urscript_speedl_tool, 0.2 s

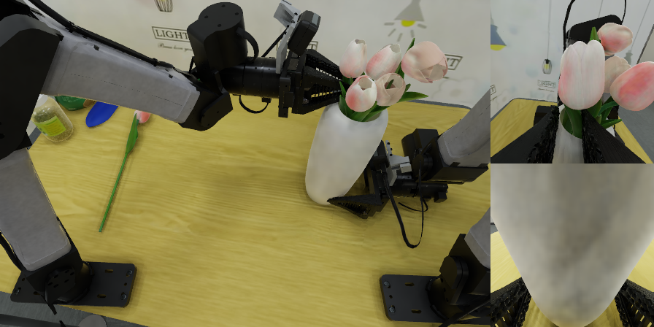R 161 505 289, -99 7 9, 9 0 100, 87. L 137 289 317, 97 -7 -25, -26 -15 -96, 26. Camera 544, -2 84 55, 100 3 0

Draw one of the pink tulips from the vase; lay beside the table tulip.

speedl(in_tool([0.000, 0.002, 0.000, 0.00, 0.00, 0.00]), a=5) # right
rq_move(36) # right
speedl(in_tool([0.000, 0.000, 0.000, 0.00, 0.00, 0.00]), a=5) # left
rq_move(185) # left
